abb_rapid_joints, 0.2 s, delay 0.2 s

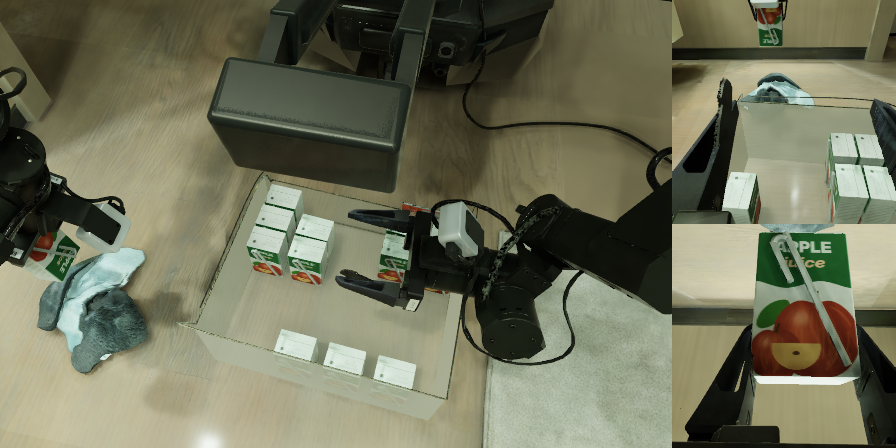R joints 6 71 -60 6 -30 -90, 340 -381 232, 1 -40 -91, 100 3 0, 51. L joints -29 108 -53 -64 -64 65, 280 2 253, 4 -100 6, -100 -4 1, 80. Camera 556 42 768, -50 -11 -86, -21 98 0
T_ROB_R: MoveAbsJ [6.1,71.3,-60.3,5.6,-30.1,-89.7], vmax, fine, tool0;
T_ROB_R: g_MoveTo 50.8;
T_ROB_L: MoveAbsJ [-29.5,107.9,-52.7,-63.8,-63.8,65.2], vmax, fine, tool0;
T_ROB_L: g_MoveTo 79.7;

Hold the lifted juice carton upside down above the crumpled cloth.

T_ROB_R: MoveAbsJ [10.1,64.8,-56.6,8.5,-3.8,-88.4], vmax, fine, tool0;
T_ROB_R: g_MoveTo 34.9;
T_ROB_L: MoveAbsJ [-29.5,107.8,-52.4,-63.0,-63.2,65.3], vmax, fine, tool0;
T_ROB_L: g_MoveTo 79.8;
